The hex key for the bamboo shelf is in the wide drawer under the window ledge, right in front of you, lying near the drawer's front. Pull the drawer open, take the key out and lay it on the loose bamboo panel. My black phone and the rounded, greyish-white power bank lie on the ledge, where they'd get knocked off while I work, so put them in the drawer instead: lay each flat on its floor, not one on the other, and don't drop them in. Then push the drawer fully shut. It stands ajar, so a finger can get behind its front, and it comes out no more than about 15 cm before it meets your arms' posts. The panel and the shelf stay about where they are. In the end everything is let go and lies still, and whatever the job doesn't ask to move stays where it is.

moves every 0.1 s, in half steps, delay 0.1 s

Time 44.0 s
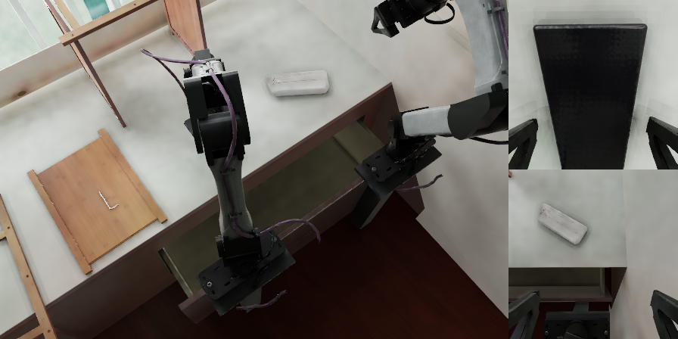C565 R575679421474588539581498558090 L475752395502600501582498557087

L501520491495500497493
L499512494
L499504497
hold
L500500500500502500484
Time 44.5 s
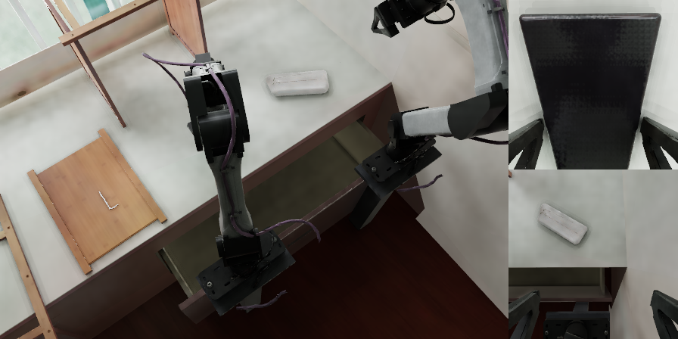C565 R575679421474588539581498558090 L475755394504600499582498557079

L500500500500502500484
L500500500500500500491
L500500500499500502492
L500500500499500502492
L498470499
L497442501
L497414501
L496388507
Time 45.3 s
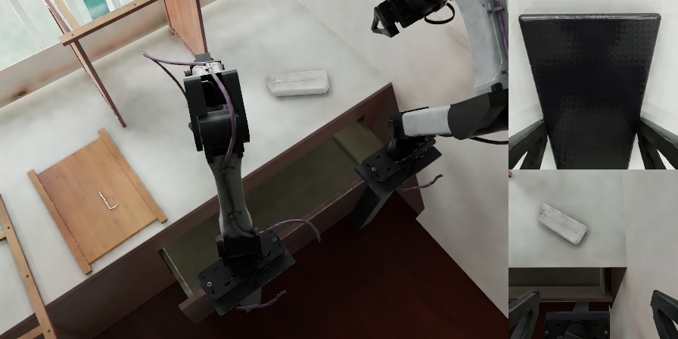C565 R575679421474588539581498558090 L476754393504600496582499557072

L496400510506500501490
L497420508508500503490
L500446500506500501490
L500460500
L498462503506500501490
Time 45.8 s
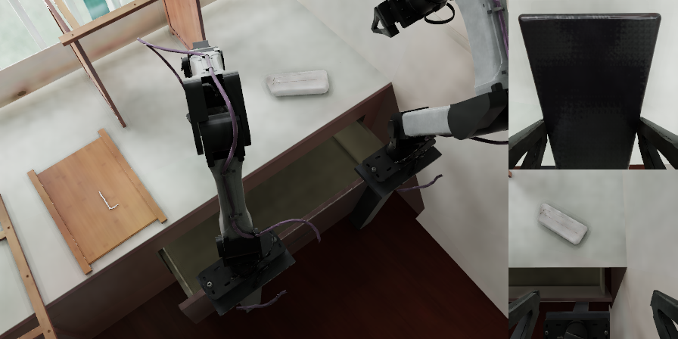C565 R575679421474588539581498558090 L476746394504600496582499557072

L497462508508500503490
L496464510508500503490
L498472511508500503490
L497486508
hold
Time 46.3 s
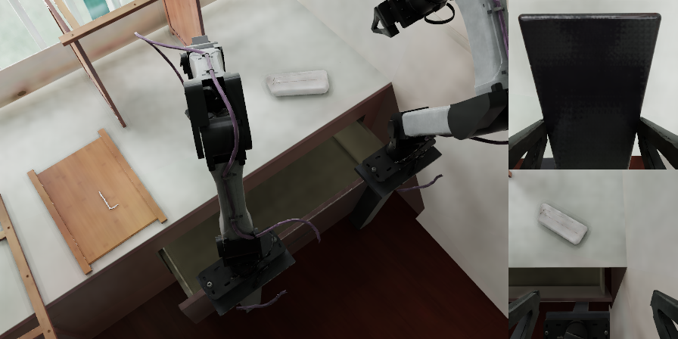C565 R575679421474588539581498558090 L475741394504600499582498557072

L497504501
L499504502
L500504500
L500504500
L497504501
L497504501
L497504501
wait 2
L518502494500510500490
L535502489500518500490
L560502478500532500490
L583500469501542498490
L571494473501536498490
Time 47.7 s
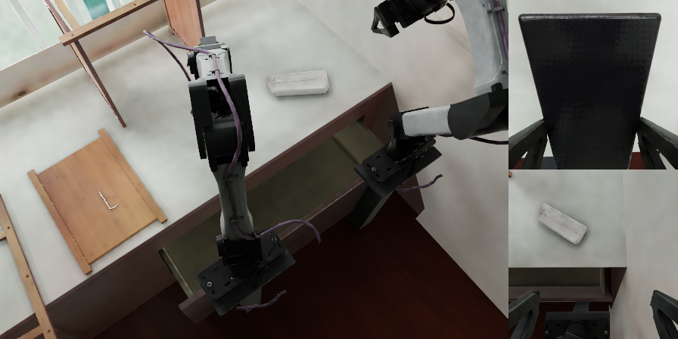C565 R575679421474588539581498558090 L481741393503600497587499550072

L567490475504536498490
L570492475504538498490
L560496471504534498490
L567496471504536498490
L573496472504540498490
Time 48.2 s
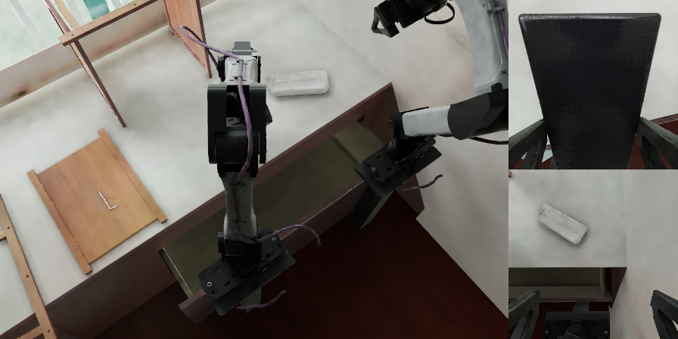C565 R575679421474588539581498558090 L495740388503600497596498527072

L561498477504534498490
L568498474502536497490
L572498471502538497490
L561498474502532497490
L567496471502536497490
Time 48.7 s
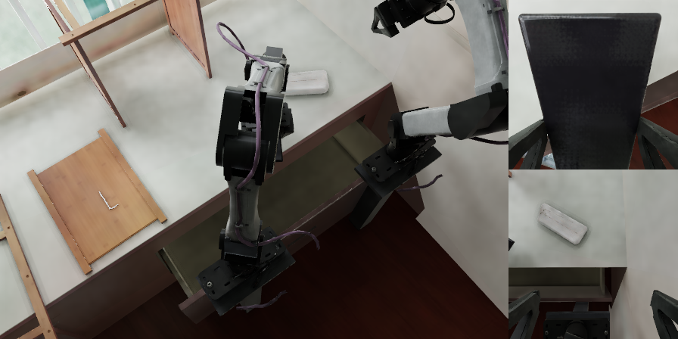C565 R575679421474588539581498558090 L509740384502600497600498503072

L571496469502538497490
L562498472502534497490
L566498470502536497490
L568498469502538497490
L559498473502532497490
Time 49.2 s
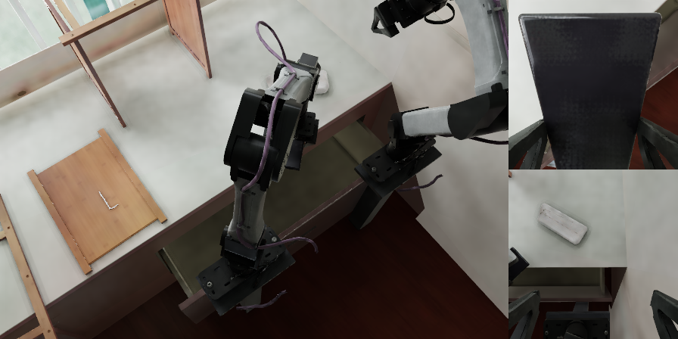C565 R575679421474588539581498558090 L523739380502600497598498480072

L565502474502538497490
L572506479503542495490
L556506485502534497490
L557522495500538496490
L558540505500540496490
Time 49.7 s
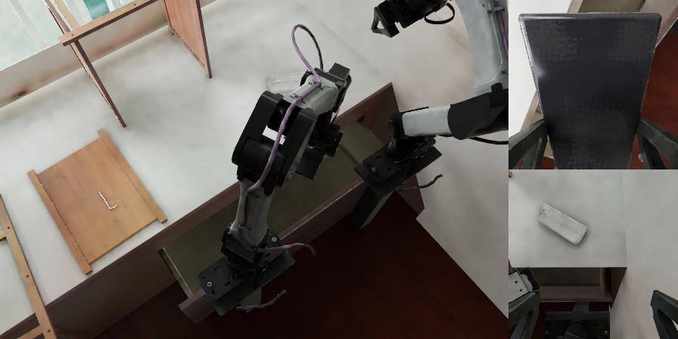C565 R575679421474588539581498558090 L536739374502600498590497456072

L554566515499546497490
L548582521499550497490
L538568521500542496490
L528572520503538495490
L523576516504538493490
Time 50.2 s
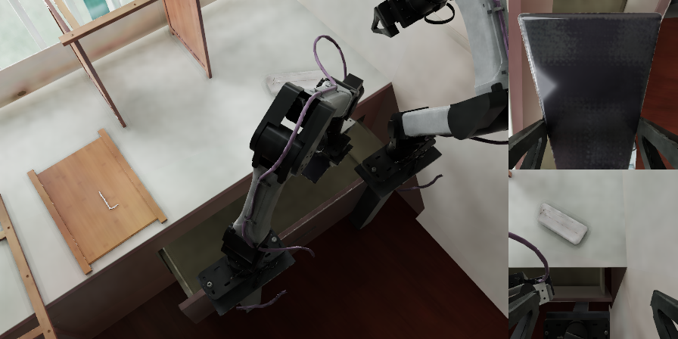C565 R575679421474588539581498558090 L543751376501600496576497435072

L520586510504538493490
L512602500500534496490
L505608491498528499490
L505608491499524497490
L507606493499518497490
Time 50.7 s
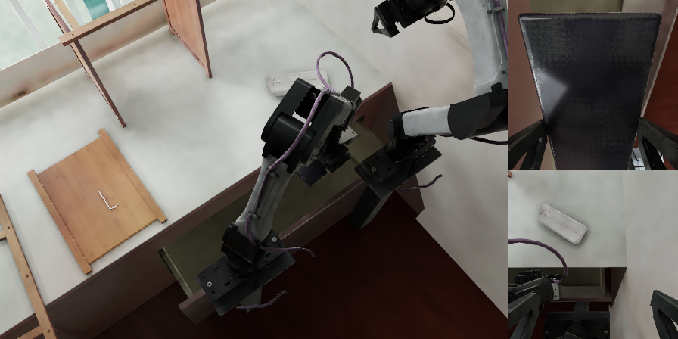C565 R575679421474588539581498558090 L545766378502600497563497423072

L507606493500512496490
L507604493500508496490
L505604489499506497490
L505604489
L505602489
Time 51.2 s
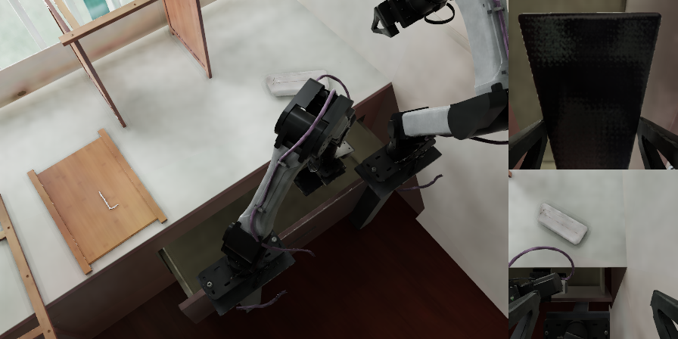C565 R575679421474588539581498558090 L546784378502600497559497419072

L506602490
L509600496
L512596500503502495490
L512598500503502495490
L509600496
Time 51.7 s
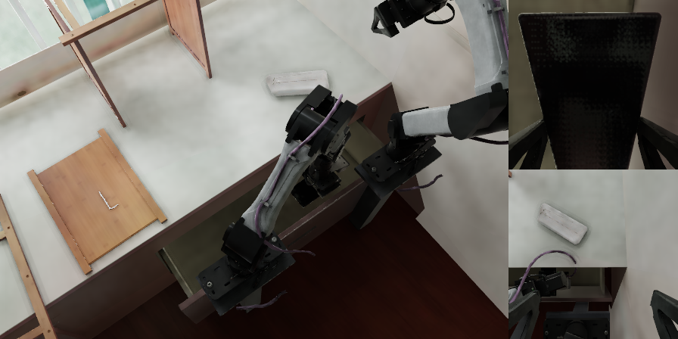C565 R575679421474588539581498558090 L546803377501600496558496419072

L507598493
L505600489
L501600487
L501598487
L499594486
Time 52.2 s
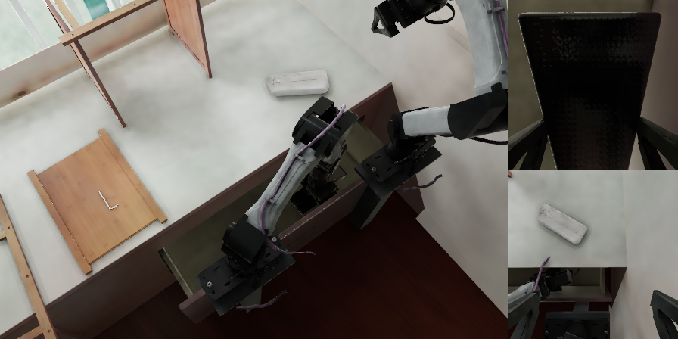C565 R575679421474588539581498558090 L547821378502600498558497418072

L499582483
L499570483
L497560482
L495552481
L494544480
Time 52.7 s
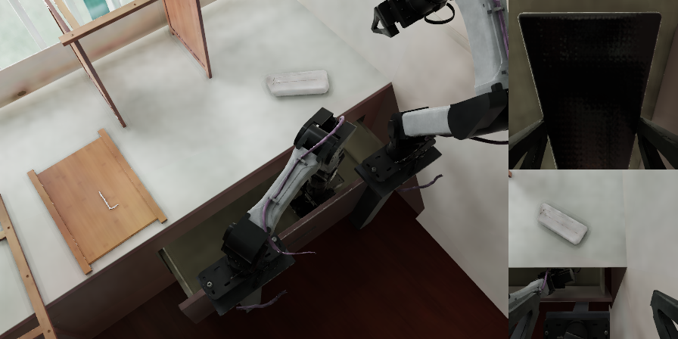C565 R575679421474588539581498558090 L548833378503600499557497418072

L491540476
L490536475
L490536475
L490536475
L490538475
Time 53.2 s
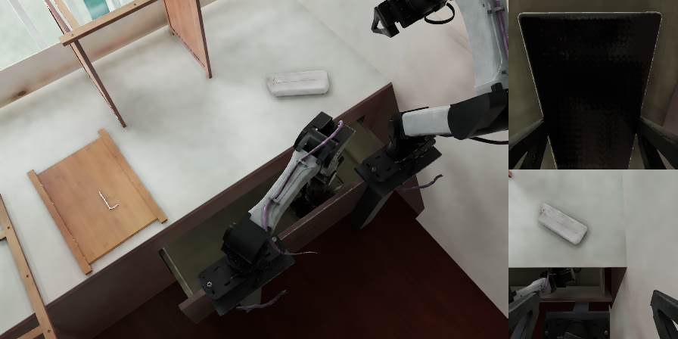C565 R575679421474588539581498558090 L548838379503600499557497418072

L490532475
L490526475
L488520474
L490518475
L490518475
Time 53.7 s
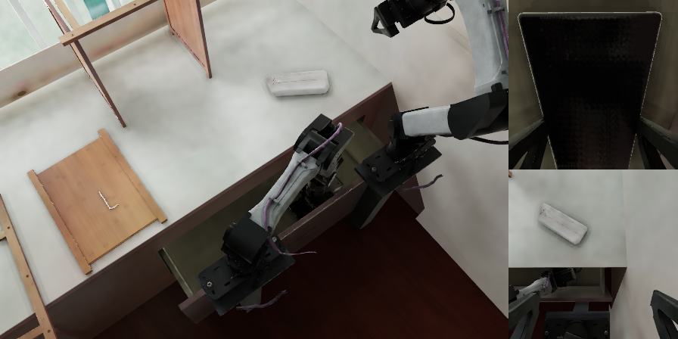C565 R575679421474588539581498558090 L548840379503600499557497418072

L490518475
L490516475
L491512480
L494506487
L497502493
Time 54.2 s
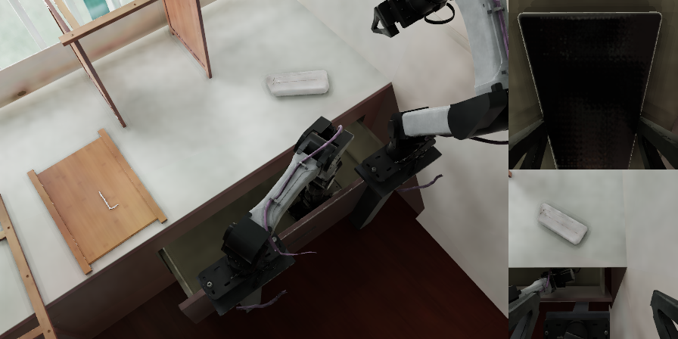C565 R575679421474588539581498558090 L547842376502600498557497418072

L498500496
hold
hold
hold
hold
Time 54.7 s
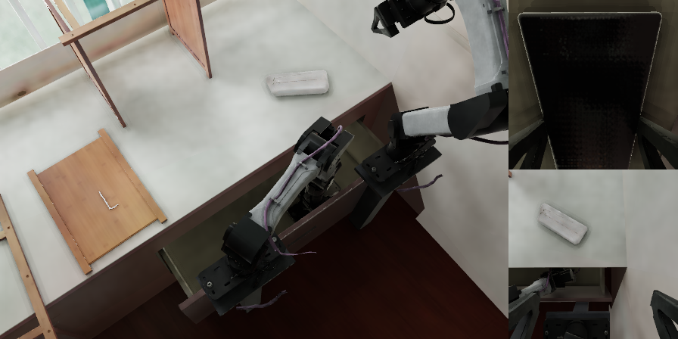C565 R575679421474588539581498558090 L547842376502600498557497418072

hold
L500500500498500499514
L500500500498500499514
L500500500500500500511
hold
hold
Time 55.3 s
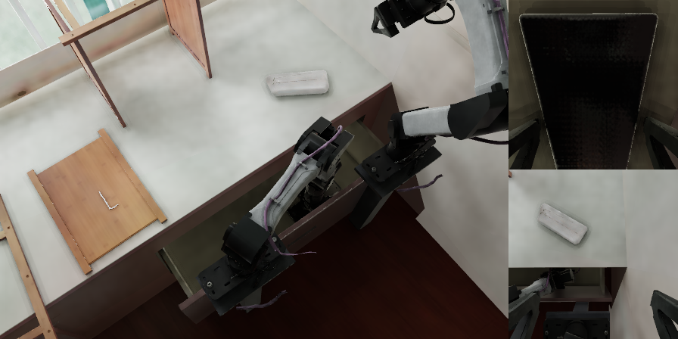C565 R575679421474588539581498558090 L547842375503600497557496418084

hold
L499484502
L499468502
L500438504
L512406519
L522412530506500494500
L526410530506502494500
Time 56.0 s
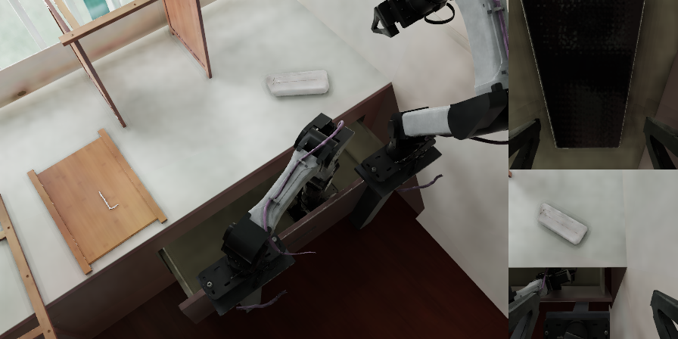C565 R575679421474588539581498558090 L544836372500600495558496419084

L519410523503502495500
L506402509
L509392512
L513388517
L513392517
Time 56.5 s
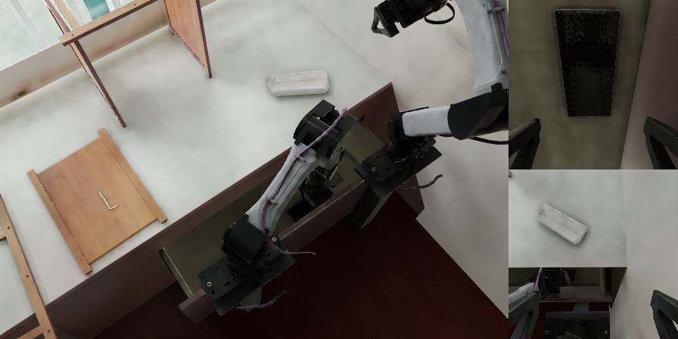C565 R575679421474588539581498558090 L545820374501600496558496419084

L509392512
L505394508
L501394503
L493394500
L488394497
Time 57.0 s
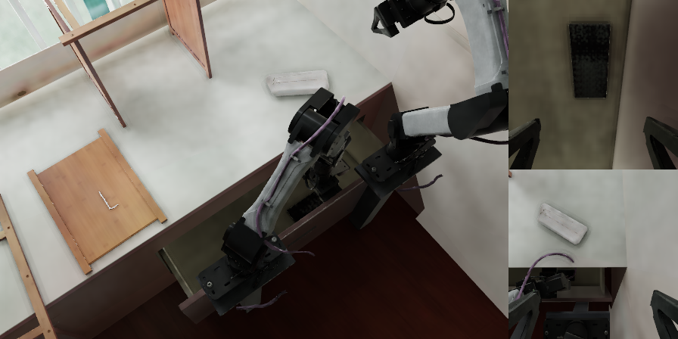C565 R575679421474588539581498558090 L547802375502600497558496419084

L483396494
L478398494
L475398491
L474400489
L472398488500498500500
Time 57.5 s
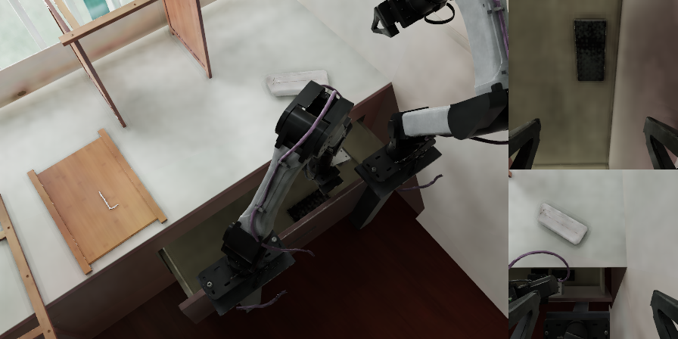C565 R575679421474588539581498558090 L544784374503600497558496419084

L472398488
L471400487499494502500
L471400487499490502500
L469402486497484501500
L467404482496482502500
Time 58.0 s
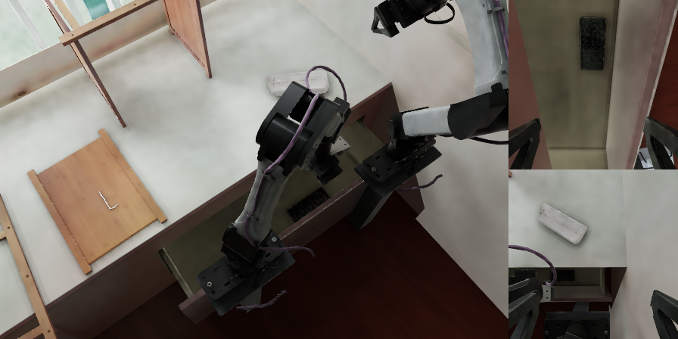C565 R575679421474588539581498558090 L540766373504600499560497420084

R493510503499496497500 L465402481496478502500
R485520505497490493500 L464402478496478502500
R480530509497488489500 L467400482496476502500
R473542514498482485500 L457402485497474501500
R467552519499480483500 L451404488499474502500
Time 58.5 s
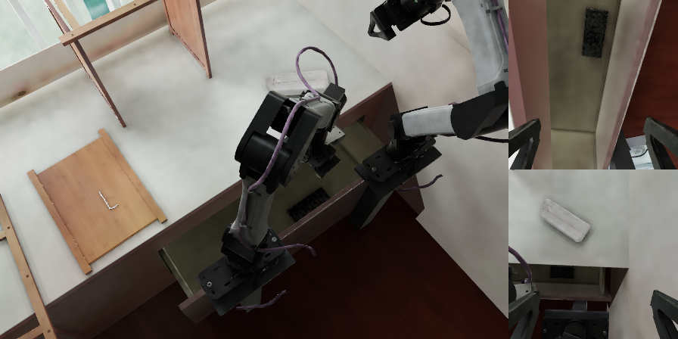C565 R572682420474590536578497563090 L534750370503600497570496428084

R465556523497480482500 L445410487500474500500
R464556527500478481500 L435422483500474500500
R463554529500478481500 L425434484500476500500
R465552526502476482500 L420446481500476500500
R464552525501474484500 L414462475499478502500
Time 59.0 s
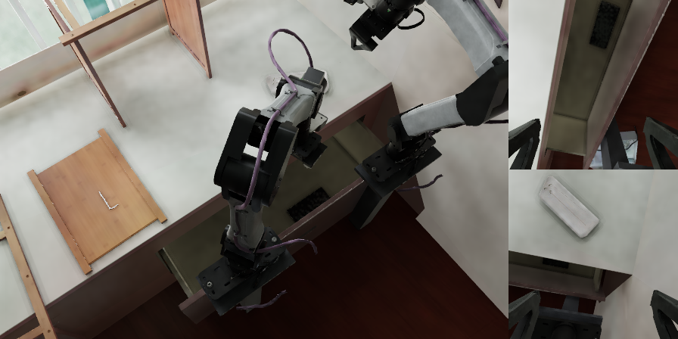C565 R565694423480594526566493575090 L522736369504600498581496442084

R464556525499474483500 L410474470496482502500
R462556524499472483500 L412478471497484501500
R460556522499470483500 L411478476499486502500
R461556521498470485500 L411478476500488500500
R461556521498470485500 L414480475502490501500
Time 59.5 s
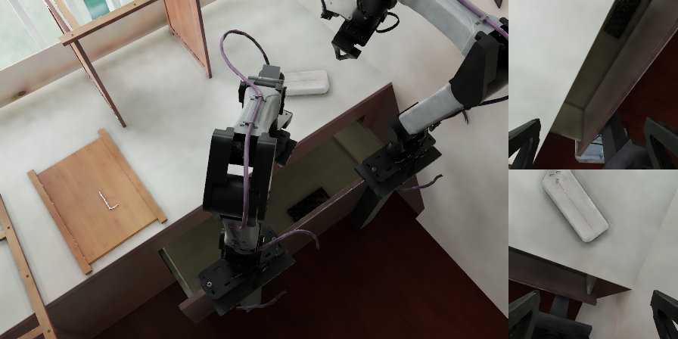C565 R557704427485597519551491586090 L504732366504600497590496457084

R461558518496468483500 L414480475500490500500
R461560518495468485500 L414480475499490502500
R462560516495468485500 L416480476501490503500
R462560516494468487500 L416480476502492501500
R461560514492466486500 L415476478503492502500
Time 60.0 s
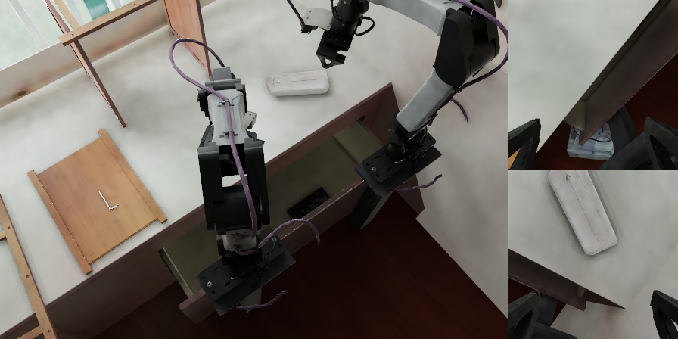C565 R549716430491599512533492594090 L486730363504600497595495470084

R461558514492466486500 L414476480502492504500
R460556515491466488500 L415474485502492504500
R457548520494466491500 L413472489502492504500
R457542520495468492500 L416474491502492504500
R468530513497474493500 L440482491
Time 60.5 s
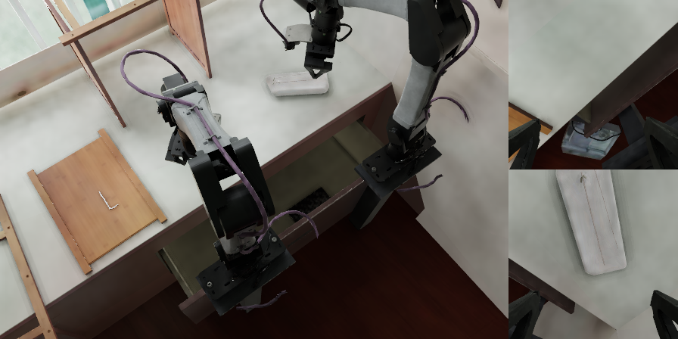C565 R542728433498600503515498599090 L469728359505600498598495483084

R473524509496476495500 L451484491499500502500
R480520506496480495500 L458484493499500502500
R480520506494480494500 L455484493499498502500
R483522501494482494500 L459486494501498503500
R484518499494484494500 L468486494500500504500
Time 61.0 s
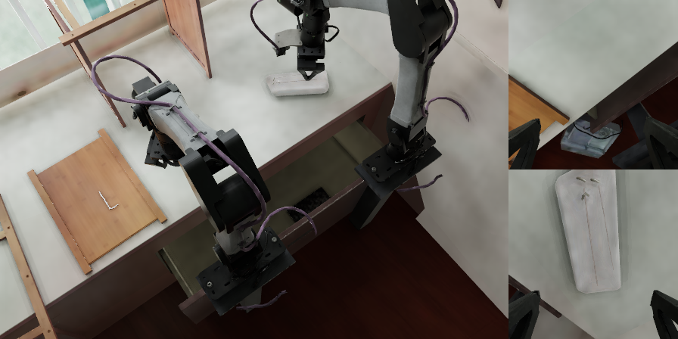C565 R537734436500600500503500600090 L459726357505600498599495489084

R487514499495486497500 L473486495500500504500
R488512497495488497500 L473486498
R490512496495490497500 L473488498499498502500
R489512495493490496500 L474488496
R488512497493490496500 L477488495
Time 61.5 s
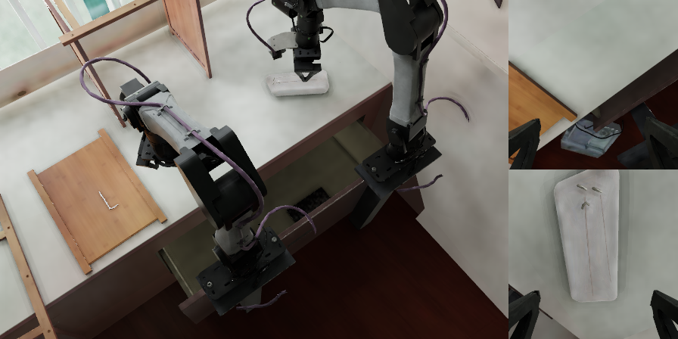C565 R535737437501600499497501600090 L455726357505600498599495491084

R491510495495492497500 L483488497
R496506491495494497500 L489488498
R499504490495494497500 L491490499
R499504490495494497500 L491490499
R499502490495494497500 L491490499
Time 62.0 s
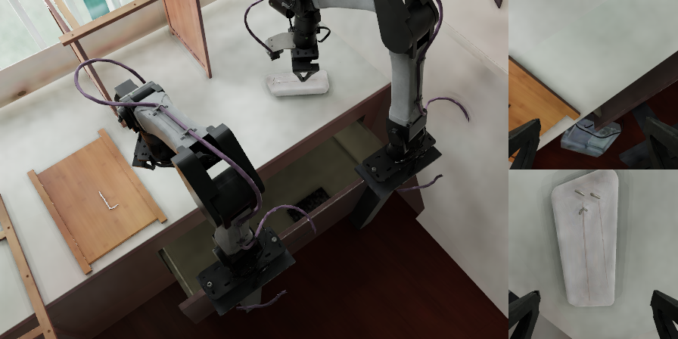C565 R534738438502600498495502600090 L453726356505600498599494491084

R499504490495496497500 L491488499
R499502490 L494490499
R501502491 L497494498
R503500492
R503500495
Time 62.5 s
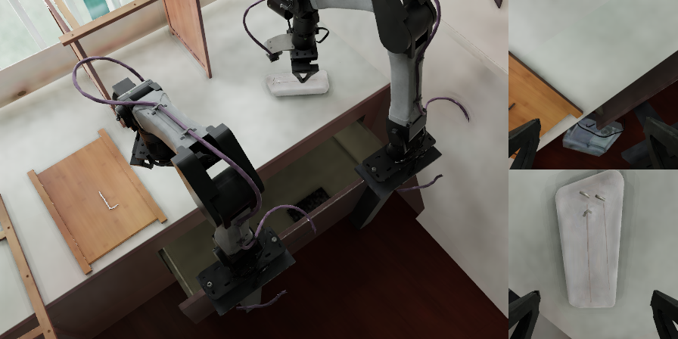C565 R533738437503600497493503600090 L452725356505600498599495491084

R502500497
hold
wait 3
R495528497
R491558495
R493558493
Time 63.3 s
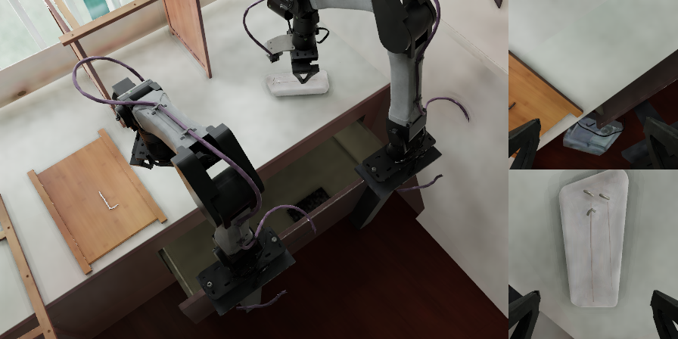C565 R533739436503600496493504600090 L452725356505600497599495490084

R497570493
R496568502
R497566505505502503500
R498564503
R497540505
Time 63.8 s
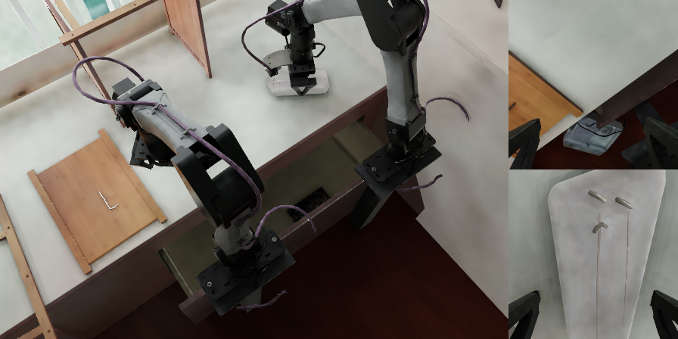C565 R533751434505600495492506599090 L452725356505600497599495490084

R494522506505502503500
R497510505
R499508502
R503508499502502501469
R503508499502502501469
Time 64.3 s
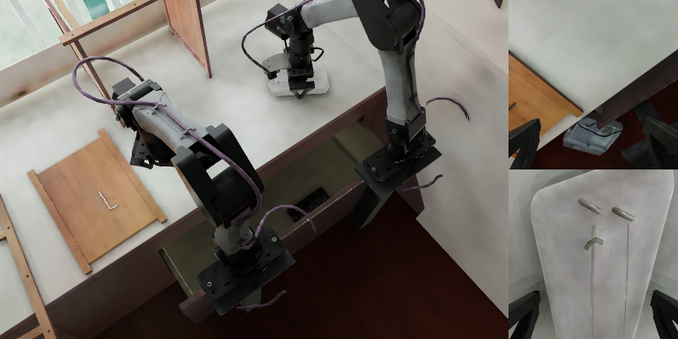C565 R532754435503600496492504600083 L452725356505600497599495490084

R504508498500502500484
R505506496500502500492
R505506496500502500492
R505506496500502500492
R505478496
R505448496
R501420498
R500394500
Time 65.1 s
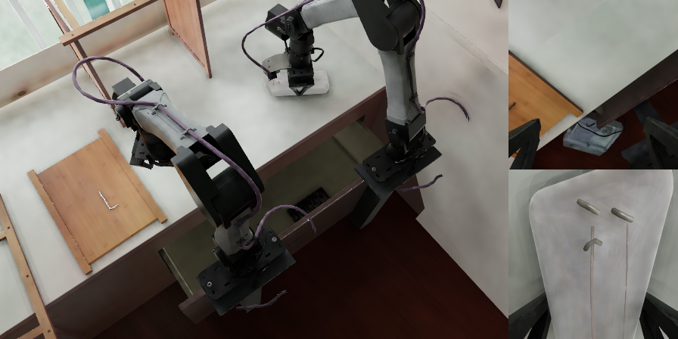C565 R533754435504600495492505600068 L452725356505600497599495490084

R493400507
R493420507506500506490
R499448502
R504464498
R499466502
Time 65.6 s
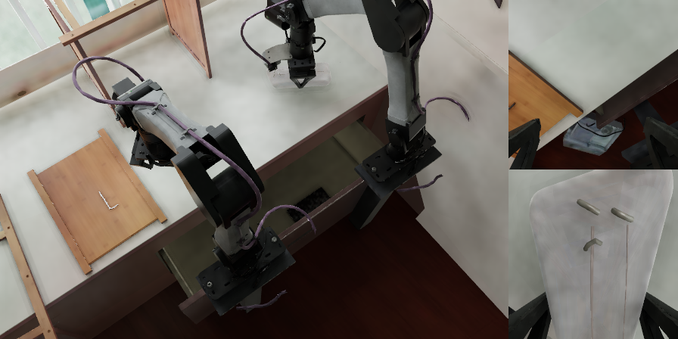C565 R533745435504600495492505600068 L452725356505600497599495490084

R497466505
R494466506505500503490
R492470509506500506490
R494482506
R499496502
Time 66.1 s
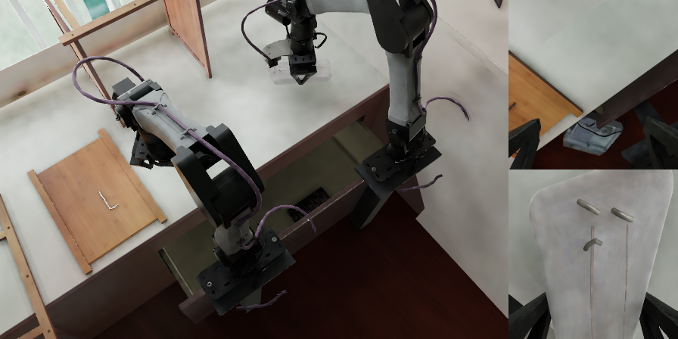C565 R532741435503600496492504600068 L452725356505600497599495490084

R501504498
R500506500
R500506500
R500506500
R500506500
R500506500
R500506500
R500506500
R500506500
R493506477
R486506454498496499490
R479504428498494499490
R477498415500492500490
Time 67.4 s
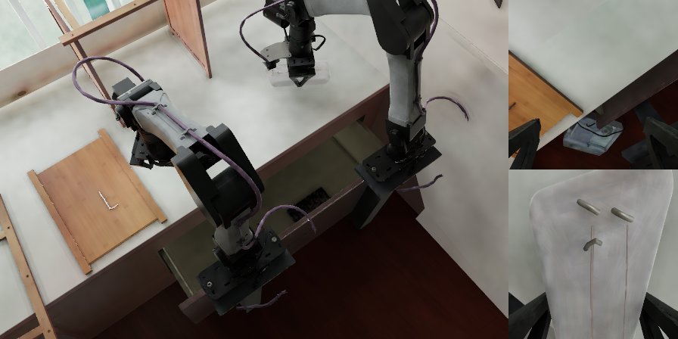C565 R531742432504600496490504599068 L452725356504600497599495490084

R476488417
R474484420504498505490
R474486420502498504490
R476492421502498504490
R477494420501498503490
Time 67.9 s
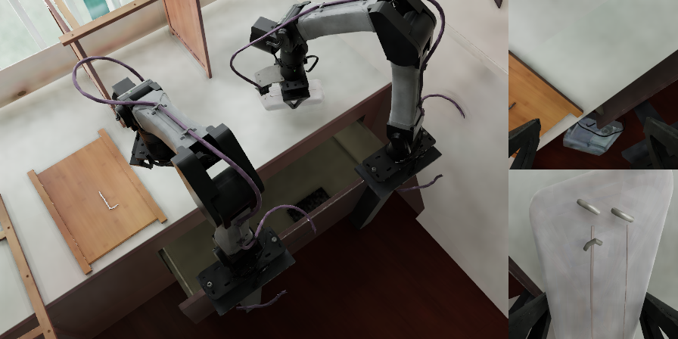C565 R525741414505600496482504598068 L452725356504600498599495490084

R478494418501500503490
R477492420501500503490
R475492419500500504490
R478492418500500504490
R478492421501500503490
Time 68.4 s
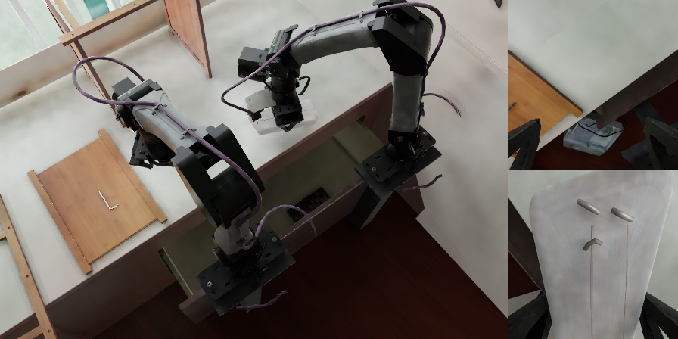C565 R519741397505600497476504597068 L452724356504600498599495490084

R478492418501500503490
R475492419501500503490
R474492420500500504490
R468490422500500504490
R467492421499500502490
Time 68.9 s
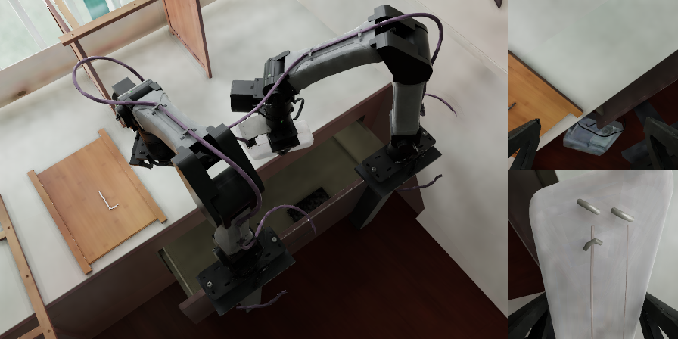C565 R515741380504600498470503595068 L452724356504600498599495490084

R467496421500500500490
R472502419499500497490
R477504420499500497490
R477502423499500497490
R472512424499498497490
